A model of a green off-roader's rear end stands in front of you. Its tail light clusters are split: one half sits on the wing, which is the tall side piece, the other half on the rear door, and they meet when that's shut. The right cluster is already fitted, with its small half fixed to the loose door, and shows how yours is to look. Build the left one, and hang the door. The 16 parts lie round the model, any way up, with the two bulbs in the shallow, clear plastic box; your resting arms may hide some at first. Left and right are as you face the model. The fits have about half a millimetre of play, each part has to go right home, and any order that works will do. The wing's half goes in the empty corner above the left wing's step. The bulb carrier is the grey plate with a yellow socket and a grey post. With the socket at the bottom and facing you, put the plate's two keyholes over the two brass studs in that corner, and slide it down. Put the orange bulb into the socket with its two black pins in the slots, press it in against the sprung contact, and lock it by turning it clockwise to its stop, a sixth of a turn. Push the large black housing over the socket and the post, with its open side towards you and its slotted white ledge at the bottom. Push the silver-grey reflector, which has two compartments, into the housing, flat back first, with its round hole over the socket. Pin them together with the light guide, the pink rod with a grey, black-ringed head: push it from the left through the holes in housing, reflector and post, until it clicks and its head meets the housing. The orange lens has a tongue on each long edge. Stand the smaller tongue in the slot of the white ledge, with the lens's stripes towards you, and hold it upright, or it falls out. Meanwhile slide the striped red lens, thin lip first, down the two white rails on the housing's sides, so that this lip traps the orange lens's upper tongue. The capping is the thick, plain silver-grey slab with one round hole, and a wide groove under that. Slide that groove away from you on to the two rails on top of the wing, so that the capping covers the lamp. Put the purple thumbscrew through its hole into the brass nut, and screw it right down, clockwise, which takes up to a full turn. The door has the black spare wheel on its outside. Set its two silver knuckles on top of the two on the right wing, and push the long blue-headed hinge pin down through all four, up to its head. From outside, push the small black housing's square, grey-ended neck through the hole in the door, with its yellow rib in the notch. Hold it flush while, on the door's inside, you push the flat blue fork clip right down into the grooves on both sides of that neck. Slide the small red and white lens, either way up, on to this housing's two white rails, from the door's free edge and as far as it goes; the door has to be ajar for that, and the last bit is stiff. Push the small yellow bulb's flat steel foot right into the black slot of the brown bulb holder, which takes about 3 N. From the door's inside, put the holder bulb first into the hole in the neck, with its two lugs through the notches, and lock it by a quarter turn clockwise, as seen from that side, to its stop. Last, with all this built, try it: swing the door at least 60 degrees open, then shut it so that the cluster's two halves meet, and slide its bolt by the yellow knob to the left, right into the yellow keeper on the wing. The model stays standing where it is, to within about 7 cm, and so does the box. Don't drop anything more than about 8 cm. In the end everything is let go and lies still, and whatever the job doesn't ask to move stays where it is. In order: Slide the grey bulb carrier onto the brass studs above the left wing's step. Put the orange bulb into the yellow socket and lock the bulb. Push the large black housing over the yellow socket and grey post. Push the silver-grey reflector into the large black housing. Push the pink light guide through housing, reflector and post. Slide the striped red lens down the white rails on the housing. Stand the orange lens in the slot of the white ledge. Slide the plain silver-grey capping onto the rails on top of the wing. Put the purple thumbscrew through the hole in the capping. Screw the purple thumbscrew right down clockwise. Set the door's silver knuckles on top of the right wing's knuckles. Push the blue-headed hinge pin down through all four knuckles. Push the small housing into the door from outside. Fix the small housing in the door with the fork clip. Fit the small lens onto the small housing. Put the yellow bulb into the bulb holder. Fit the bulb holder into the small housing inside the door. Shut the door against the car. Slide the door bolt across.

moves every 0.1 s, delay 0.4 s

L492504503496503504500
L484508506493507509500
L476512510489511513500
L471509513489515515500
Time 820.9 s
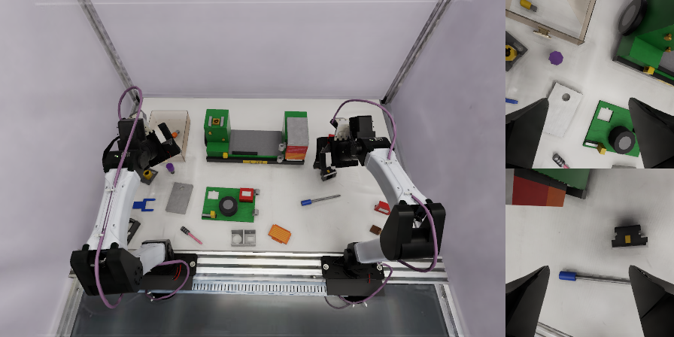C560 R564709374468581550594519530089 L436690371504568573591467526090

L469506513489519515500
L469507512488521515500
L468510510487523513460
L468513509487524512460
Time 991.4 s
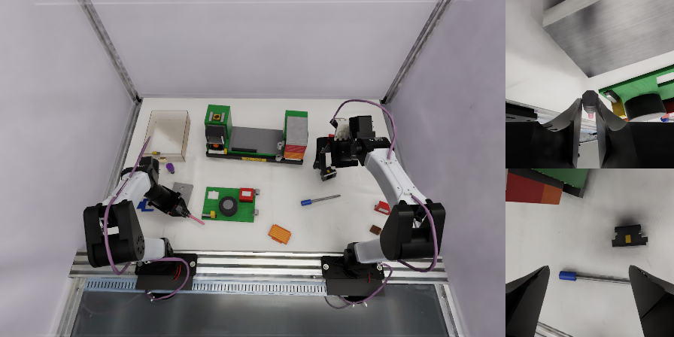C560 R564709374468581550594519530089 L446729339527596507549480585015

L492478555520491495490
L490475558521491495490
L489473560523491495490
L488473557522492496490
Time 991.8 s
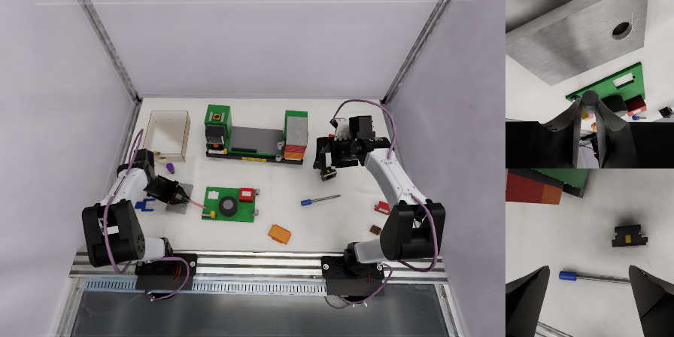C560 R564709374468581550594519530089 L445725351529593523540466585015

L487471559523492495490
L486469560524493495490
L486470557523493495490
L484468558525494495490
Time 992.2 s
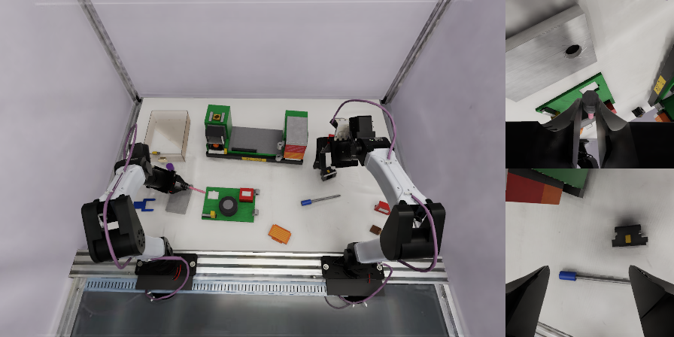C560 R564709374468581550594519530089 L444721363531587538531453583015

L483466559527494495490
L484467554525495496490
L482464556528495496490
L481461558530495496490
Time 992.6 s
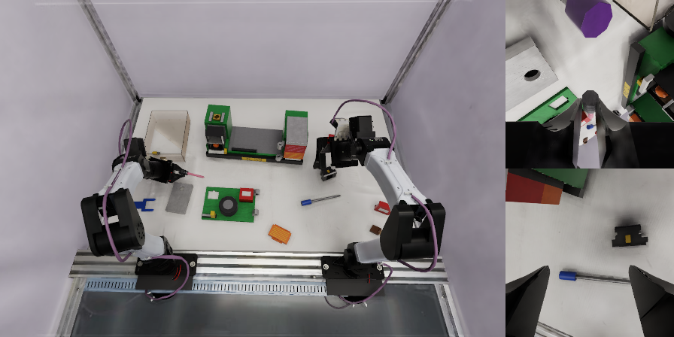C560 R564709374468581550594519530089 L441718375532579552522440577015

L482464550527496497490
L481465548528497497490
L481465546529498497490
L482467541529499497490
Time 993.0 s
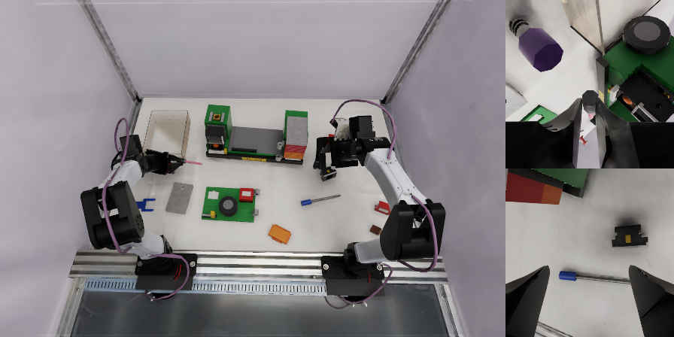C560 R564709374468581550594519530089 L438714386532568565514428568015

L484470534526499498490
L487470527525500499490
L488472523523500499490
L489474520522500500490
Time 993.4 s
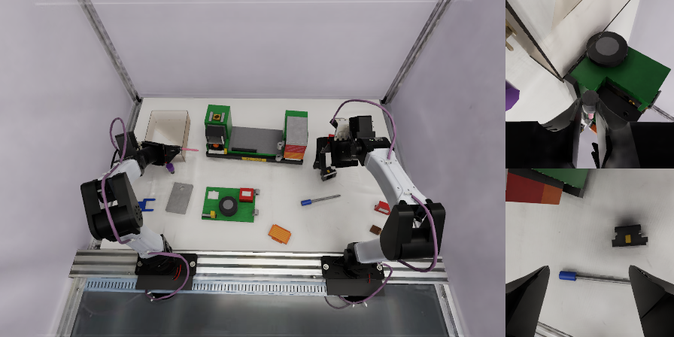C560 R564709374468581550594519530089 L433710398532552579506415553016

L489476516521501500490
L491476514520501501490
L491475513520501501490
L495475511519501501490
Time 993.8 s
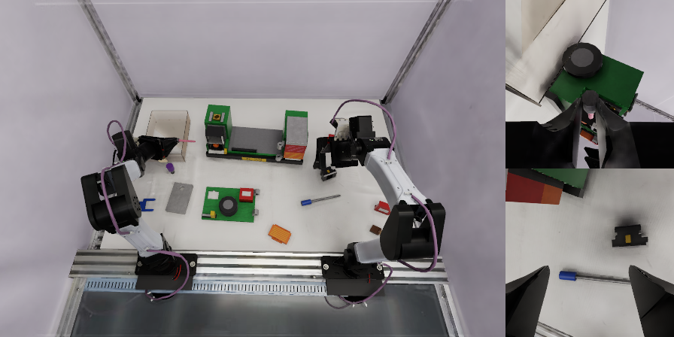C560 R564709374468581550594519530089 L430707403533538586503408540016

L499476508519501501490
L501477506518501502490
L502478505517501502490
L508479505515501503490
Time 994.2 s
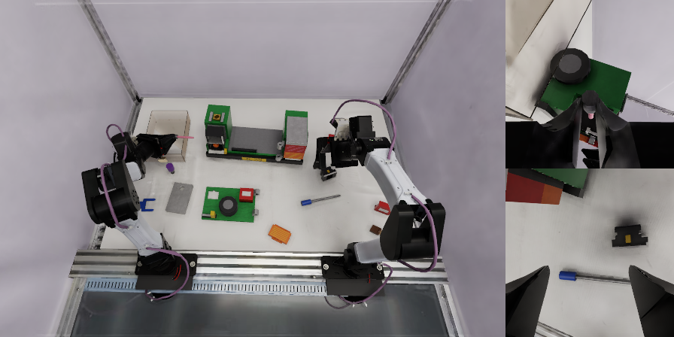C560 R564709374468581550594519530089 L429706405534529589501405531016

L512480504513501503490
L515482503511501503490
L510483504509499503490
L504483505509497503490
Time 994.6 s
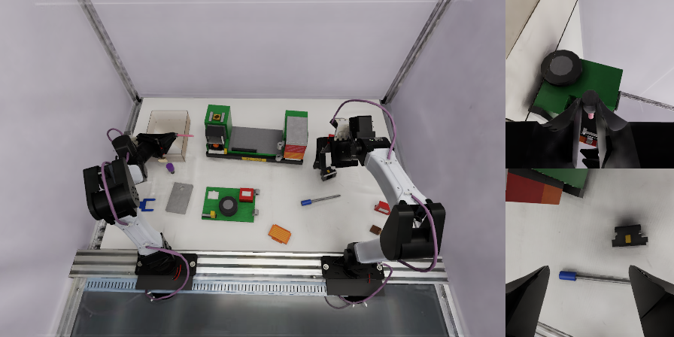C560 R564709374468581550594519530089 L430705405534521592499403522016

L502482505509496504490
L503481505509497504490
L504480505509497504490
L504478505509497504490
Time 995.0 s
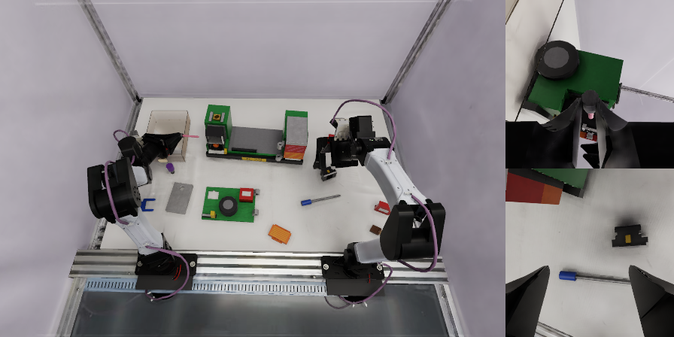C560 R564709374468581550594519530089 L435705404538518591499402520016

L503477505510497504490
L500476505510497504490
L497474505511497504490
L495474505511497504490
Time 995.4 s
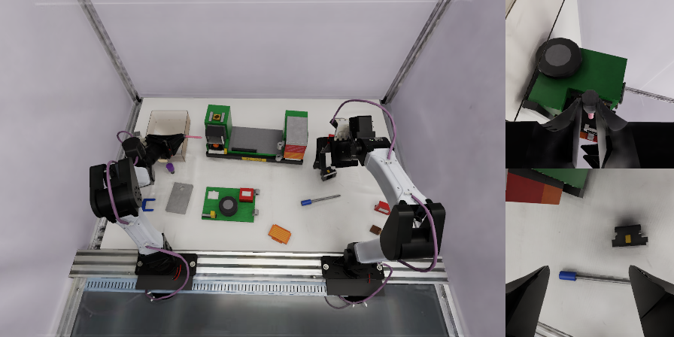C560 R564709374468581550594519530089 L438706404537519591499402521016

L495473505511497504490
L495473505511497504490
L495473505511497504490
L496475505510498504490
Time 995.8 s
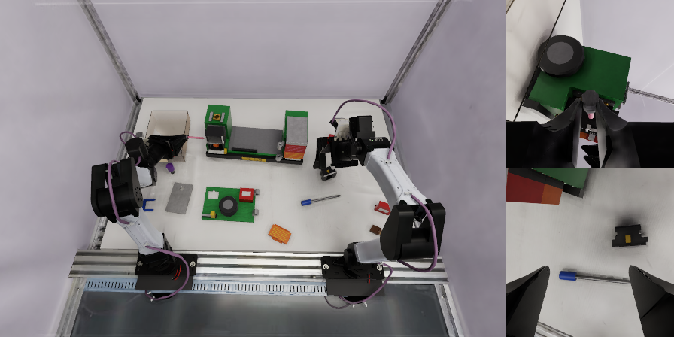C560 R564709374468581550594519530089 L439707404537520591499402522016

L497483504508499503490
L498492503504499501490
L499499502
hold
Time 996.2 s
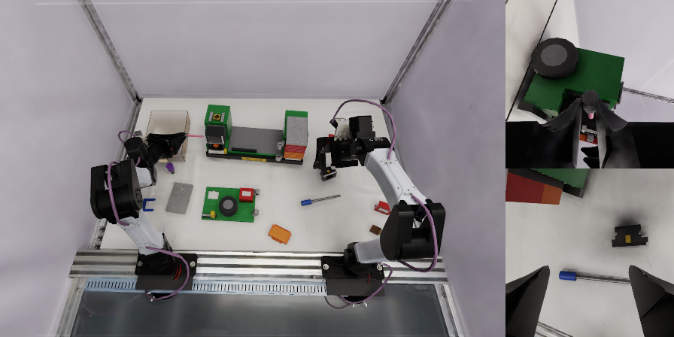C560 R564709374468581550594519530089 L439702405535515592501401516016

L500503500
L500504500
L500504500
L500504500
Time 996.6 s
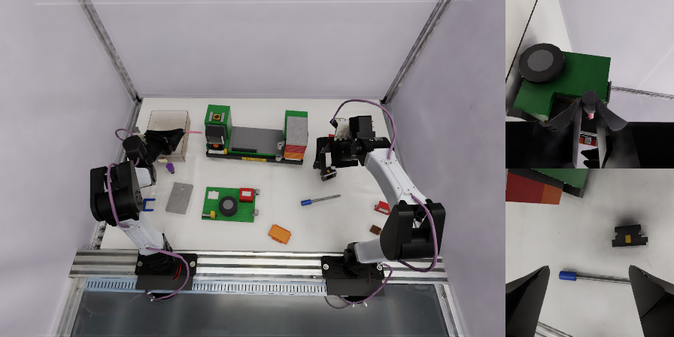C560 R564709374468581550594519530089 L438700405534512593502401512016

L500504500
L500504500
L500504500
L500504500
L503504499
L506504498
L509504498498501500490
L511505497
L508504497
L504504497
L501503497
L500502497
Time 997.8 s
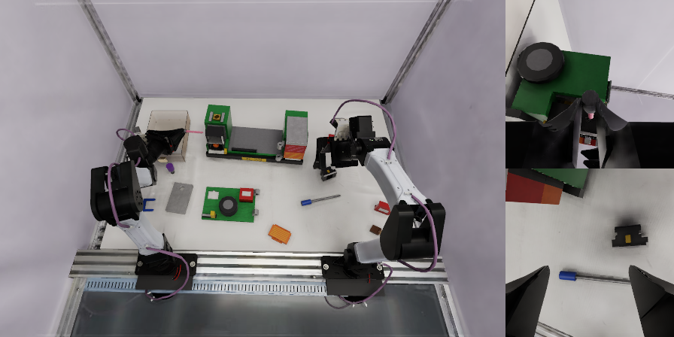C560 R564709374468581550594519530089 L440700405535512593502401512016

L500502497
L501501498
hold
L501498499
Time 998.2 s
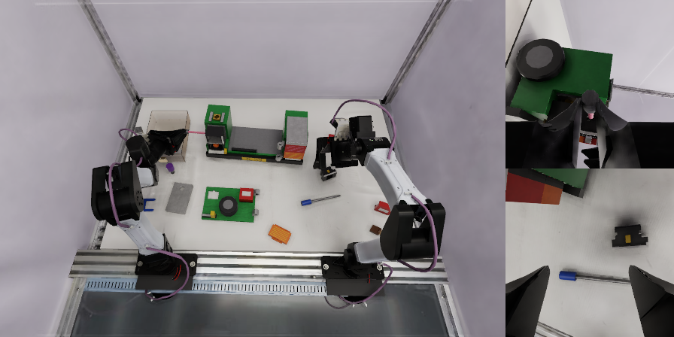C560 R564709374468581550594519530089 L441700405535512593502401512016

L501497499
L500497499
L500496500
L500496500
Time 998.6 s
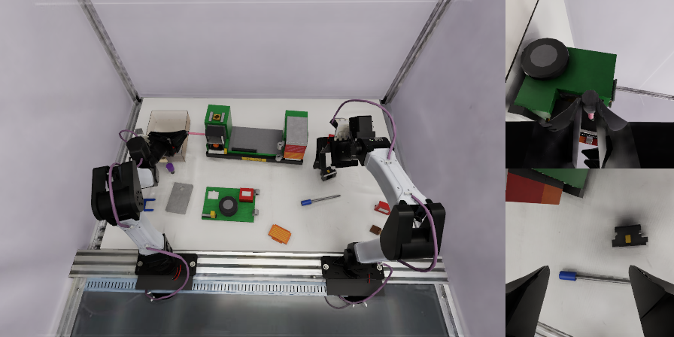C560 R564709374468581550594519530089 L441702405535514593502401514016

L500497500
hold
hold
hold
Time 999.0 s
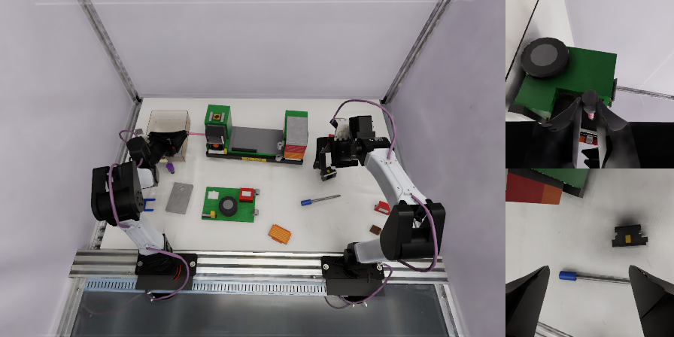C560 R564709374468581550594519530089 L441701404535514593502401514016

hold
L502500500
L504500500
L506499500
L507499500
L506499500
L505500500
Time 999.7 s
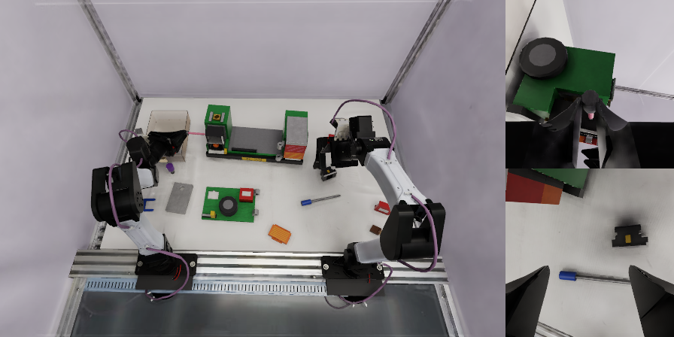C560 R564709374468581550594519530089 L441701404535513593502401514016

L505501500
L505501500499499500490
L504500500
L502500499
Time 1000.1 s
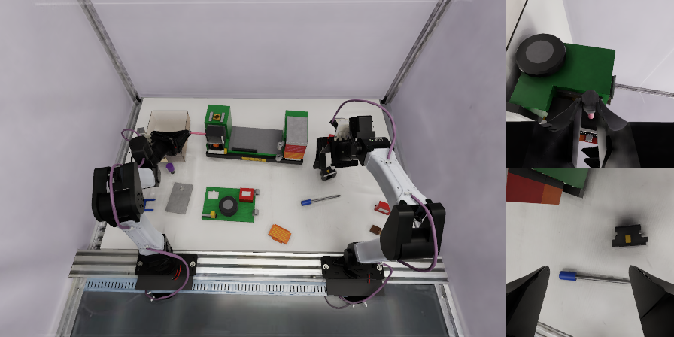C560 R564709374468581550594519530089 L443701404536513592502401513016

hold
hold
hold
hold
